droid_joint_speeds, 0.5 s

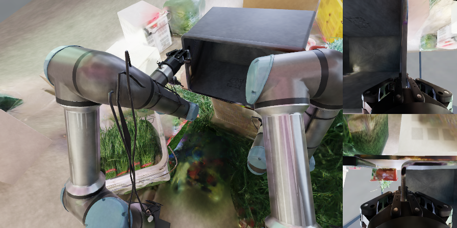R joints 94 -31 131 -278 -119 2, 532 -259 89, 91 -41 -3, 41 91 1, 14. L joints 69 -52 112 -238 -93 1, 720 148 254, 91 -41 -3, 41 91 2, 14. Camera -5 2 729, 57 26 -78, 15 -96 -22

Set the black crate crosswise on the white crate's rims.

[0.00, -0.70, 0.31, 0.80, 0.03, 0.20, 1.00, -0.01, -0.37, -0.11, 0.86, 0.03, 0.01, 1.00]
